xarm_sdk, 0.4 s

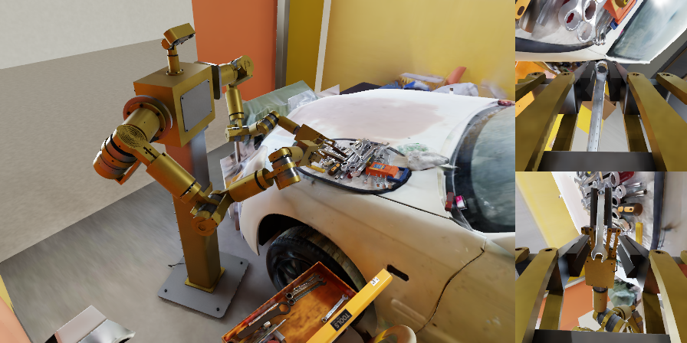R 563 8 159, 20 89 -42, -32 -34 -88, 37. L 648 85 104, 91 -37 -20, 36 45 82, 15. Camera 695 -1069 787, -28 78 -56, 94 34 0
right.set_servo_cartesian([562.6, 8.4, 158.9, -115.4, 12.6, -18.8])
right.set_gripper_position(349)
left.set_servo_cartesian([648.4, 84.6, 104.3, 103.6, 32.8, 75.6])
left.set_gripper_position(139)

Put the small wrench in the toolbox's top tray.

right.set_servo_cartesian([562.7, 8.4, 158.7, -115.4, 12.7, -18.9])
right.set_gripper_position(363)
left.set_servo_cartesian([647.3, 83.1, 102.3, 103.9, 33.6, 75.7])
left.set_gripper_position(0)
